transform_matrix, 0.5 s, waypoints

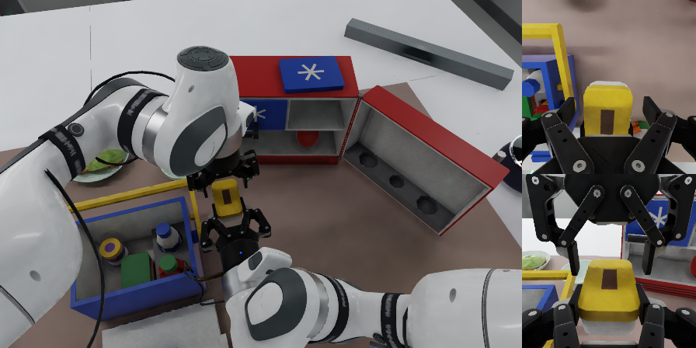R 480 -5 200, 98 2 -21, 2 -100 0, 57. L 519 -6 204, -1 0 -100, 3 -100 0, 84. Camera 135 9 834, 54 -13 -83, -23 -97 0
right matrix: 0.213 0.023 0.977 0.480 0.005 -1.000 0.023 -0.005 0.977 0.000 -0.213 0.200; gripper: 0.057
left matrix: 0.999 0.034 -0.007 0.519 0.034 -0.999 -0.001 -0.006 -0.007 0.001 -1.000 0.204; gripper: 0.084

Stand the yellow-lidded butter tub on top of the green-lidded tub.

right gripper: 0.016
left matrix: 0.999 0.033 0.006 0.516 0.033 -0.999 0.000 -0.002 0.006 0.000 -1.000 0.204; gripper: 0.016
